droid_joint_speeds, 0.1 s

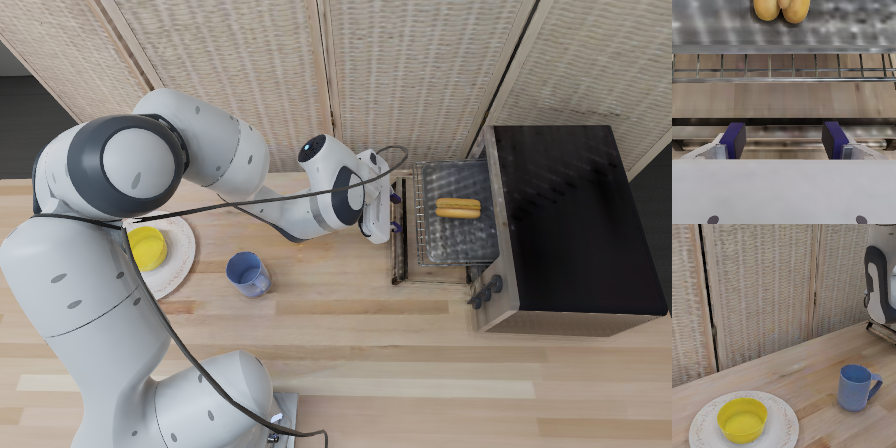R joints 27 41 -54 -136 -14 172 -47, 455 -313 100, -2 -58 -82, -100 2 1, 66. Camera 0 -249 927, 46 8 -89, 4 -100 -7

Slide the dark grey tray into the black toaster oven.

[-0.39, -0.01, 0.14, 0.15, -0.09, 0.11, -0.16, 0.17]
